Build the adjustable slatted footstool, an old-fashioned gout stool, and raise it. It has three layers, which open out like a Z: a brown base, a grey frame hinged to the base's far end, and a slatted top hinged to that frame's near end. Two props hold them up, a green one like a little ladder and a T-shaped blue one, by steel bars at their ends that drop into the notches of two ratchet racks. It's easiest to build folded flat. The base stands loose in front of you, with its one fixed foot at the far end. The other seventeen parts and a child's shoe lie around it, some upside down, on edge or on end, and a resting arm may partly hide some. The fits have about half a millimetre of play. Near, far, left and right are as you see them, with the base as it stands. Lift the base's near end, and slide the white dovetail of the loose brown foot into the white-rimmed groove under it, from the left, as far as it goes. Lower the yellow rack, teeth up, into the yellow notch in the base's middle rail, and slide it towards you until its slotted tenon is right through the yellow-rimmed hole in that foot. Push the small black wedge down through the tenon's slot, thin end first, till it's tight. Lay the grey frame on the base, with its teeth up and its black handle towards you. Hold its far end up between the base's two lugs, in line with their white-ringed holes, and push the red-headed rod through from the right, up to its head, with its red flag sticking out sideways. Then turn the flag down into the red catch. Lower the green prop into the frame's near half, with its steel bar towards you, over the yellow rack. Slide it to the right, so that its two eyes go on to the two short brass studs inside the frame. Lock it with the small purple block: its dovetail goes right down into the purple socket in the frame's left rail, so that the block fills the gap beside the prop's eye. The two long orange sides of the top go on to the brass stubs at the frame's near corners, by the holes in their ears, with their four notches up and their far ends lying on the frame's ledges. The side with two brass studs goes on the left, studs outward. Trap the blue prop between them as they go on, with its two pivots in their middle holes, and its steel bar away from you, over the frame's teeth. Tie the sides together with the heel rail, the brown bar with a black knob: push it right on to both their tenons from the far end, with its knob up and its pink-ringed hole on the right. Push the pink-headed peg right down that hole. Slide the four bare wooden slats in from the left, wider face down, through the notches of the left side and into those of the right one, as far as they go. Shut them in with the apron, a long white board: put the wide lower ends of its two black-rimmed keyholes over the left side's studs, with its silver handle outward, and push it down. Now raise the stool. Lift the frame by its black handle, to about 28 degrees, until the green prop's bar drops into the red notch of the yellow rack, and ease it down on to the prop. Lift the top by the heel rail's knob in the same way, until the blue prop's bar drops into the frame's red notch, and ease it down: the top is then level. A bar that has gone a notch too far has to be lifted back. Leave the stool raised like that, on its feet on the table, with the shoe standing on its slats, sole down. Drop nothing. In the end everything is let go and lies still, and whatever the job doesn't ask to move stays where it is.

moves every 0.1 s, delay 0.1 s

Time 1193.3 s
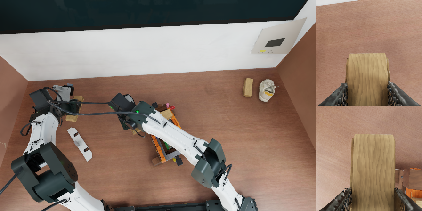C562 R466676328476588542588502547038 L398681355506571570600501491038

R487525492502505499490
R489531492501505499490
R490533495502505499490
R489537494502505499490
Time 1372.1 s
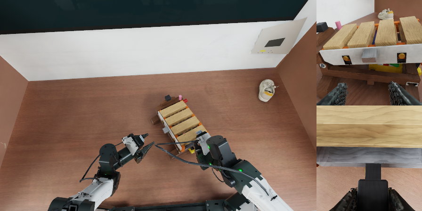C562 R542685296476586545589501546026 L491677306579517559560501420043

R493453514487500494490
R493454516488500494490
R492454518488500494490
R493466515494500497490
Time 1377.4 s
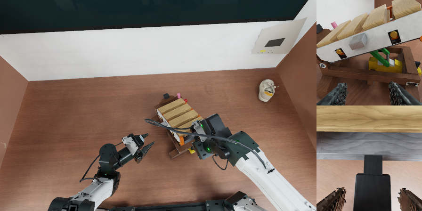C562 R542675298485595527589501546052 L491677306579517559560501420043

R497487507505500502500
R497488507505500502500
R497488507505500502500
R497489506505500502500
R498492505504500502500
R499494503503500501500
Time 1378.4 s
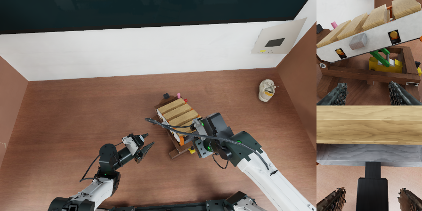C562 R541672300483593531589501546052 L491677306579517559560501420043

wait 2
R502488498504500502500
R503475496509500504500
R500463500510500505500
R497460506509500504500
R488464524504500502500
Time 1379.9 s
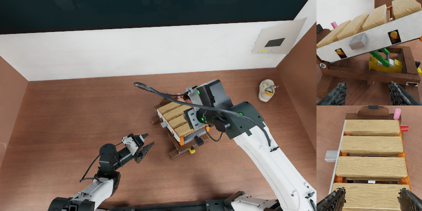C562 R528646323475585546589501546052 L491677306579517559560501420043

R487511526497500498500
R487513526497500498500
R485514530
R481516537
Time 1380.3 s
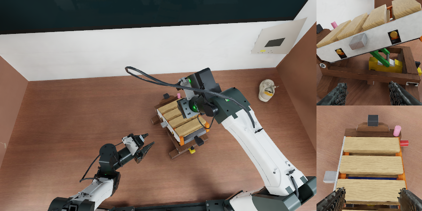C562 R523646333475585546589501546052 L491677306579517559560501420043

R486519527497500498500
R487522527
R486522529
R482526536
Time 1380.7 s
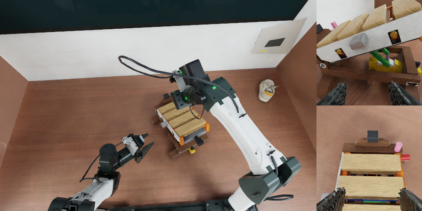C562 R518649343475585547589501546052 L491677306579517559560501420043

R487527526497500499500
R488532524497500499500
R488531523
R487533524
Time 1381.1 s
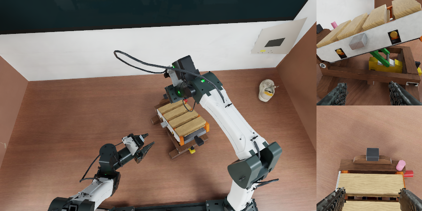C562 R513654352475584548589501546052 L491677306579517559560501420043

R489535520496499498500
R492533514497499498500
R494530510497499499500
R496529506497499498500
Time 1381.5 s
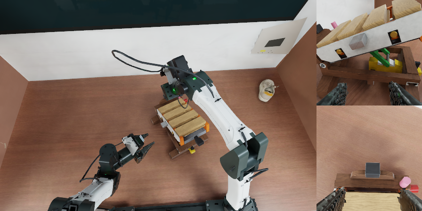C562 R510659358474583549589501546052 L491677306579517559560501420043

R497534502495499497500
R498538500493499497500
R500540499493500496500
R500539499493499496500
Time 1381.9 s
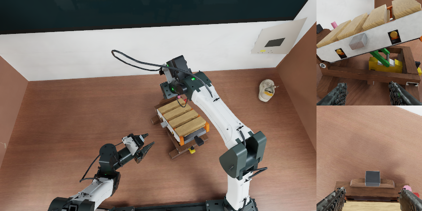C562 R509661360473582550589501546052 L491677306579517559560501420043

R500539499493500496500
R500537499493500497500
R501535498493500497500
R502533497493500496500
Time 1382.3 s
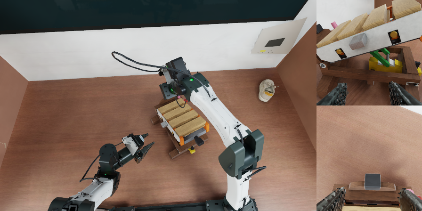C562 R509664361474582550589500546052 L491677306579517559560501420043

R501531496493500497500
R501530496493499497500
R502530496493500497500
R501530496493499497500
R500526497494499497500
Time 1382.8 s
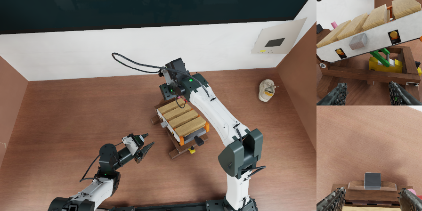C562 R509667360475584548589500546052 L491677306579517559560501420043

R500515498496499498500
R500504498
R500499498
R500498498
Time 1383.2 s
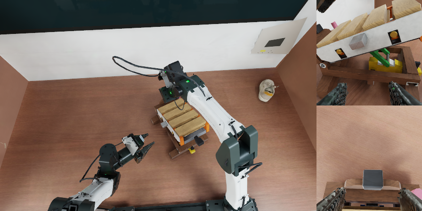C562 R509672360476586545589500546052 L491677306579517559560501420043

R500498498
R500498499
R499497500
R499497500
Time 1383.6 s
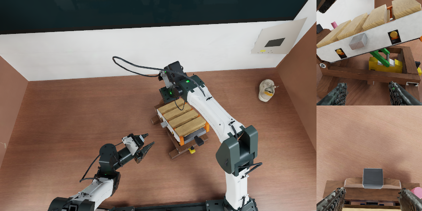C562 R509672360477586544589500546052 L491677306579517559560501420043

R499497500
R500497501
R500497501
R500497501
R499497501
R499497501
R500497501
R500497501
R499497501
R499497501
R499504503
R498511505
R497518506499501500500
R499525503497501498500
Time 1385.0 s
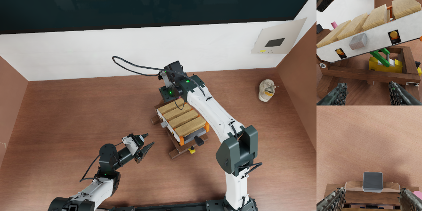C562 R508671361475585547589500546052 L491677306579517559560501420043

R499529502495501498500
R500526501496501498500
R500523501496501499500
R500521501497501499500
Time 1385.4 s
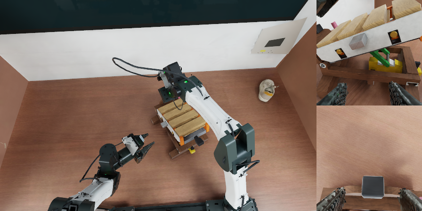C562 R508675362476586546589500546052 L491677306579517559560501420043

R499524501496500499500
R499526500496500498500
R499527500496501498500
R500523500496501498500
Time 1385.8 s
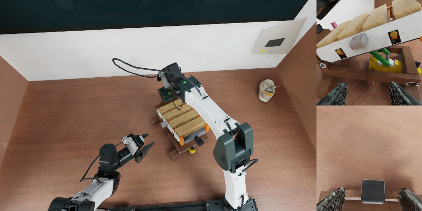C562 R508677363476586545589500546052 L491677306579517559560501420043

R502521499496501498500
R502519498496501499500
R501516498497501499500
R501516498497501499500
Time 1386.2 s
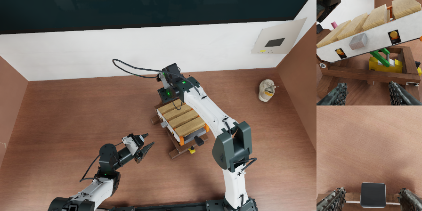C562 R507678363476586545589500546052 L491677306579517559560501420043

R501516498497501499500
R501515497497500499500
R501512498
R501506499
hold
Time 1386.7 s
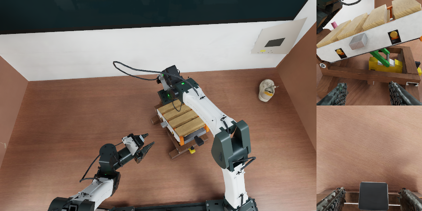C562 R508682362478588543589500546052 L491677306579517559560501420043

hold
hold
hold
R500499500500500500460
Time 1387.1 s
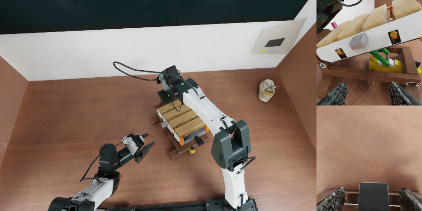C562 R508682362478588543589500546052 L491677306579517559560501420043

R500499500500500500460
R500499500500500500469
R499498500500500500475
R499499500500500500475
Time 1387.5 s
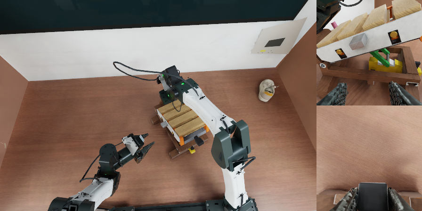C562 R508682362478588543589500546026 L491677306579517559560501420043

R500498500500500500475
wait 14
R498487503505500502490
R498475505509500505490
R498464504514500507490
R498453503518500509490
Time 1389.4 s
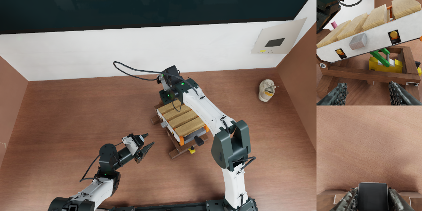C562 R508682362477587544589500546026 L491677306579517559560501420043

R499442501521500510490
R500433500523500511490
R502430496523500511490
R504432493523500511490
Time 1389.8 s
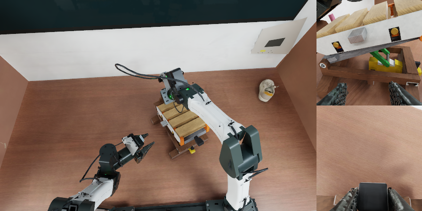C562 R508672363470576558589500546026 L491677306579517559560501420043

R506436489522500511490
R507438486521500510490
R506452488516500507490
R505465491510500505490
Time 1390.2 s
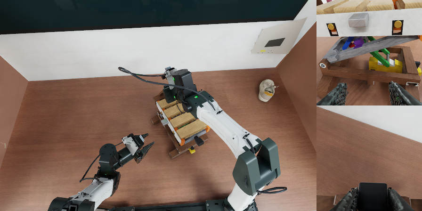C562 R509659361463561570589500546026 L491677306579517559560501420043

R503476493506500503490
R503480494505500502490
R503479494506500502490
R503479494506500502490
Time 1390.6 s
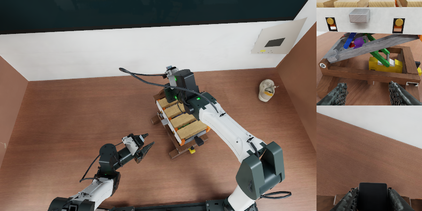C562 R509658361463560571589500546026 L491677306579517559560501420043

R503481495505500502490
R502485496503500502490
R501493498
hold
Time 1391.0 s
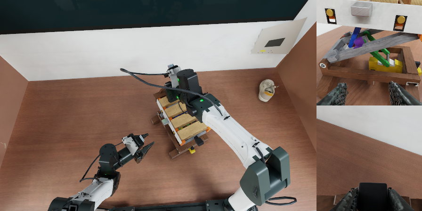C562 R509653360461556573589500546026 L491677306579517559560501420043

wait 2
R499504501498500499490
R499508502497500498490
R499507503497500499490
R498509504496500498490
R497511505495500498490
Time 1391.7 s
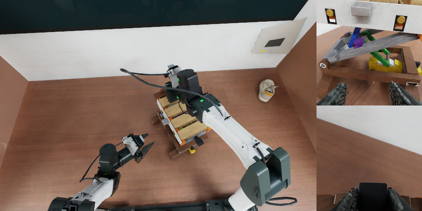C562 R510653359462557573589500546026 L491677306579517559560501420043

R497512506495500498490
R497517507494500497490
R496521508494500497490
R496521508494500497490
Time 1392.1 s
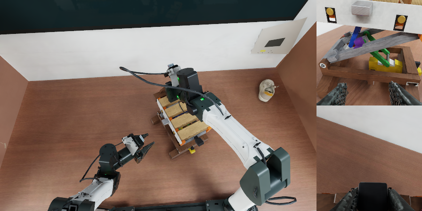C562 R510653359462559572589500546026 L491677306579517559560501420043

R496518508495500498490
R497516507496500498490
R497515507496500498490
R497515507496500498490
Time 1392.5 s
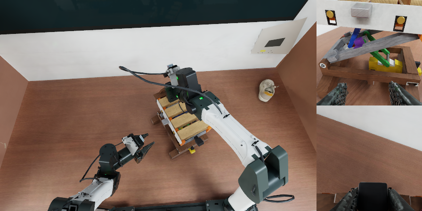C562 R510654360463560571589500546026 L491677306579517559560501420043

R497515507496500498490
R497512506
R498506504
R498506503
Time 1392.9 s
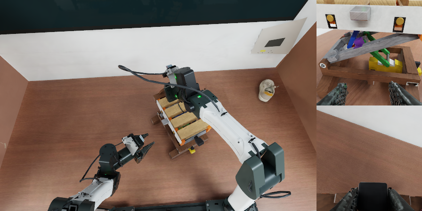C562 R509657360464562569589500546026 L491677306579517559560501420043

R499505502
R499505502
R499505502
R499503501500500500527
R499502500501500500527
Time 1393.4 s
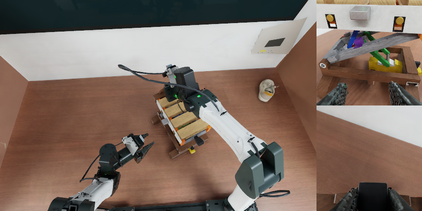C562 R509657361464562569589500546030 L491677306579517559560501420043

R500502500501500500522
R501502498
R501504497
R501504497
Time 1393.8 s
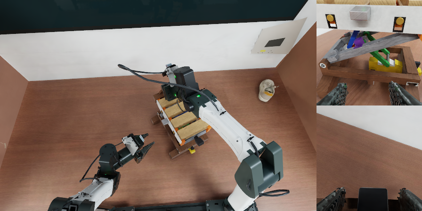C562 R508656362463561570589500546052 L491677306579517559560501420043

R501504497
R501504497
R501504497
R501505497
R501504497
R501501497
R501499498
R501499498
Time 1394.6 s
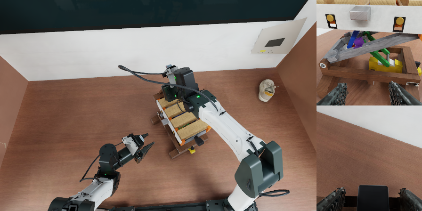C562 R509658361464562570589500546052 L491677306579517559560501420043

R501499498
R501499498
R501499498
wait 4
R503487494501500501500 L487487497501502498500
R506476487502500501500 L473474494503503496500
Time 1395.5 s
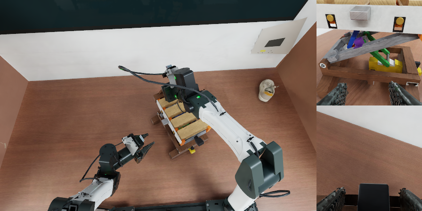C562 R509658361464562569589500546052 L490678306578519560561498421043

R517464488503502502500 L466458491507506494500
R526455492504503503500 L469449487510511493500
R535461500504505502500 L476453487509513494500
R542467508504507502500 L482458485509513495500
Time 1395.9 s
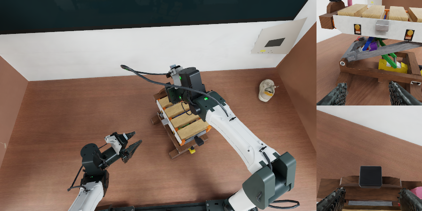C562 R516650355466563570590500544052 L475667305578512561562496422043

R543471512504507502500 L485463485508513496500
R532473510504504502500 L490471487507511497500
R531473509504504503500 L497479490506509499500
R534473509504504503500 L502487492505507500500
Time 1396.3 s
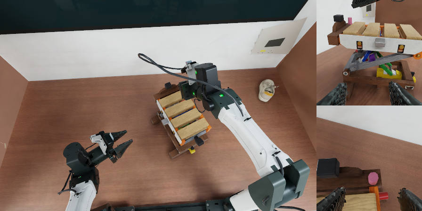C562 R529648358473564572593500536052 L470660303583506556556497417043

R540474510504505503500 L503489495505505501500
R532474509505504503500 L502490497504503501500
R531476509505503502500 L501490498504503501500
R534479508505504502500 L501490499504502501500
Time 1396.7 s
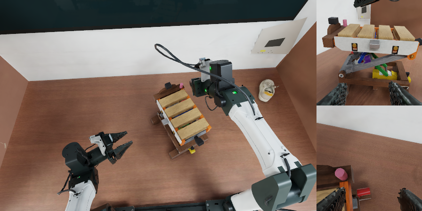C562 R541646360478565573596501529052 L471659302584505554554498416043

R541480509505505502500 L500493499503502501500
R533481508505504502500 L500496499
R532485507504503502500 L500497500
R534488507503503502500
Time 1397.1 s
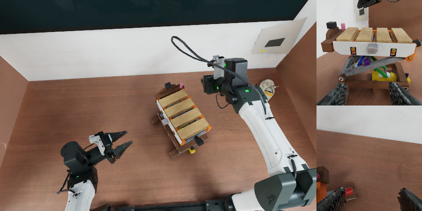C562 R553645362483564575598501521052 L471657301585504553553500415043

R541490508503505501500
R532490507503503501500
R531493507502503501500
R534496508502503501500
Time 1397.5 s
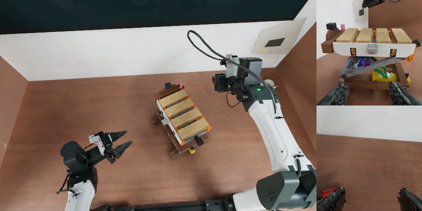C562 R565645363488564576599501515052 L471657302585504553553500415043

R542498510502505501500
R534499510501504501500
R532503512501503501500
R535506514501503501500
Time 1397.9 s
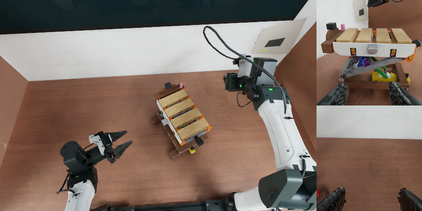C562 R577645363493564577600502507052 L471657302585504553553500415043

R542508516501505501500
R534505515501503501500
R533504515501503501500
R536503515502503500500
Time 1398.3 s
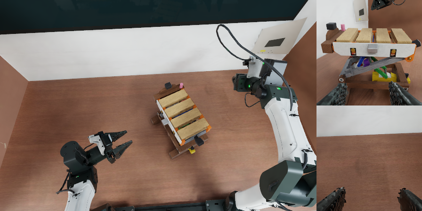C562 R589650365498565576600502501052 L471657302585504553553500415043

R543505516502505500500
R536505515502504500500
R535506515502503500500
R537507515503503501500
